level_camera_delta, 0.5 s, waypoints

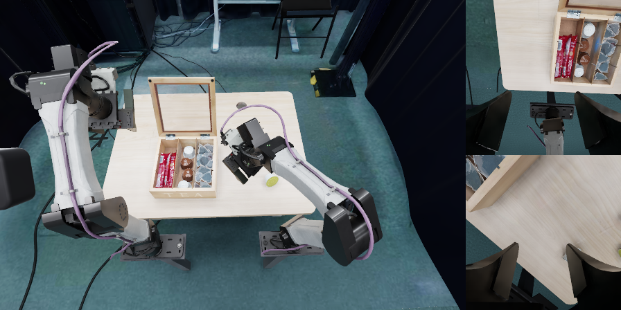R 39 751 369, -38 87 31, 66 1 75, 67. L -323 550 402, -3 88 47, 100 0 7, 87. Camera 866, 0 87 50, 100 0 0

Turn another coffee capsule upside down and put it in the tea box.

R584526506520540515501 L500500500
